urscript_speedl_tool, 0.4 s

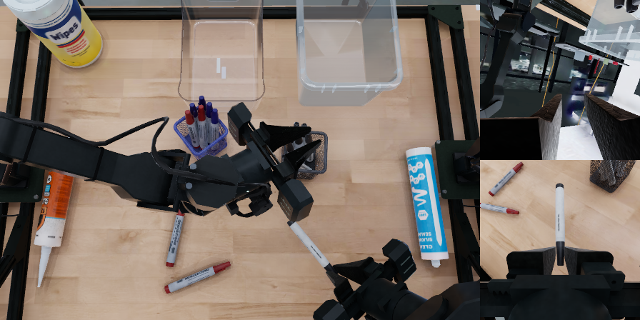R 161 660 -46, -45 84 30, 78 20 59, 12. L 103 536 153, 87 13 48, -49 27 83, 22. Camera 773, 0 98 22, 100 0 0

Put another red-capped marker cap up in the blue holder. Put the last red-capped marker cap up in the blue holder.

speedl(in_tool([0.214, 0.034, -0.138, 0.05, -0.11, 1.62]), a=5) # right
rq_move(255) # right
speedl(in_tool([0.094, -0.006, -0.046, 0.09, 1.14, -0.26]), a=5) # left
rq_move(160) # left
